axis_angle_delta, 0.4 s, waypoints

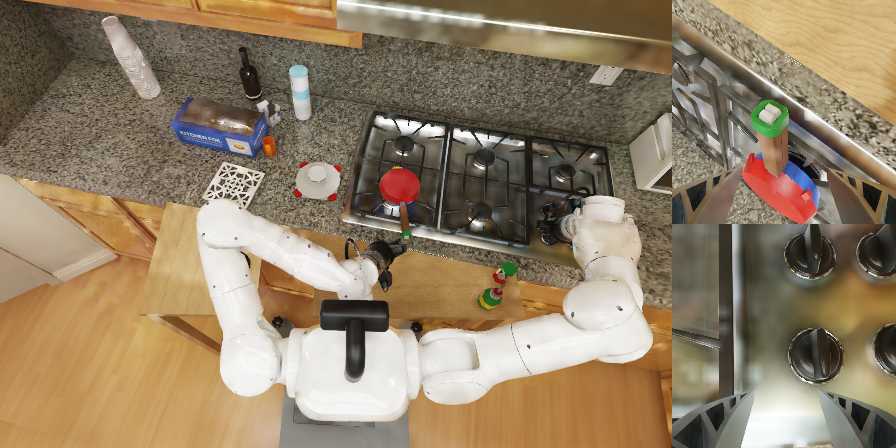R 416 -600 87, 37 -15 -92, -24 -97 6, 39. L 365 -115 108, 67 -40 -63, -3 83 -56, 49. Camera -111 20 1102, 47 3 -88, 3 -100 -1

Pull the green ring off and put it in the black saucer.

right position: -2.9 15.2 3.2; rotation: 0.04 -0.99 -0.17 22.2; gripper: 4.9
left position: 2.3 -2.5 -2.7; rotation: -0.93 0.31 -0.18 11.7; gripper: 5.0
